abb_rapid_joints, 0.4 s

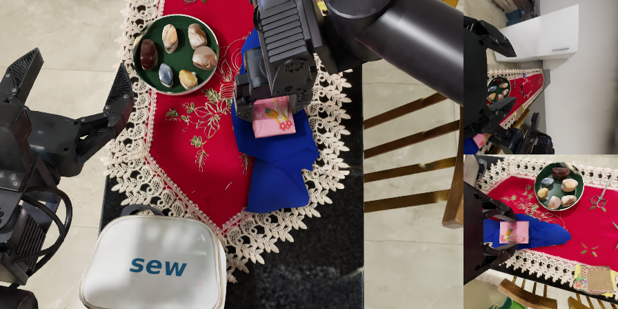R joints -95 -16 102 -65 -168 51 -68, 483 -20 43, 0 1 -100, 20 -98 -1, 61. L joints 1 10 12 -159 22 74 -1, 482 220 218, 96 -16 -23, -17 -99 -1, 103. Camera 158 17 846, 30 3 -95, 3 -100 -2
T_ROB_R: MoveAbsJ [-94.8,-15.7,102.2,-64.9,-168.3,51.0,-68.5], vmax, fine, tool0;
T_ROB_R: g_MoveTo 61.1;
T_ROB_L: MoveAbsJ [1.2,10.1,12.1,-158.7,22.3,74.2,-0.8], vmax, fine, tool0;
T_ROB_L: g_MoveTo 103.0;

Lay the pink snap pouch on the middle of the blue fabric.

T_ROB_R: MoveAbsJ [-91.3,-14.8,99.0,-62.3,-165.0,52.2,-69.1], vmax, fine, tool0;
T_ROB_R: g_MoveTo 50.3;
